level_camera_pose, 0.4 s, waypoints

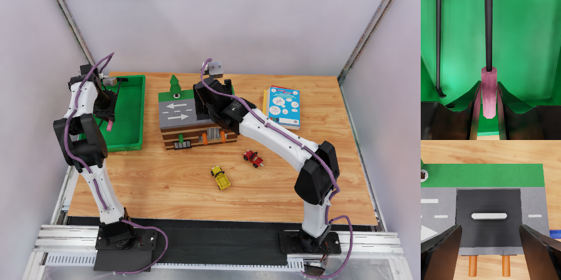R 4 716 576, -13 50 86, 99 -1 15, 70. L -400 875 616, 0 95 31, 100 1 -3, 15. Camera 960, 0 86 51, 100 0 0
R501679394487550586599499515070 L400719404500595531600501497015

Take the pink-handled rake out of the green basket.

L408700396499593538600503497000
